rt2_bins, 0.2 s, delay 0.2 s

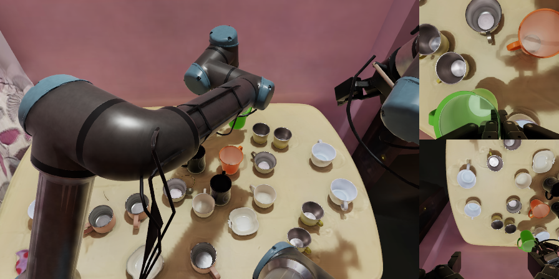R 375 -313 438, 48 0 -88, 1 100 0, 88. L 658 -88 128, 5 -10 -99, -43 89 -12, 5. Camera -72 38 880, 63 -5 -77, -8 -100 0

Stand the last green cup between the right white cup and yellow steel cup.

0 128 128 128 128 128 128 0 128 128 122 128 128 128 255
